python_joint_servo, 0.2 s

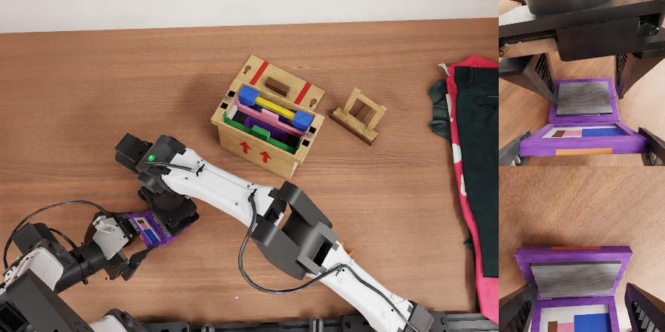R joints 56 149 130 -71 -16 107, 244 196 29, -21 18 -96, -78 -63 5, 74. L joints 41 84 24 -34 56 98, 209 246 58, 52 -65 -56, -80 -60 -5, 84. Camera 24 31 896, 36 -1 -93, -4 -100 0
right.servo_j([0.970, 2.593, 2.278, -1.232, -0.273, 1.870])
right.gripper.move(0.074)
left.servo_j([0.719, 1.458, 0.418, -0.601, 0.969, 1.710])
left.gripper.move(0.084)

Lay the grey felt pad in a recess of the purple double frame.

right.servo_j([0.922, 2.315, 1.942, -1.117, -0.289, 1.853])
right.gripper.move(0.073)
left.servo_j([0.701, 1.439, 0.421, -0.602, 0.954, 1.648])
left.gripper.move(0.043)
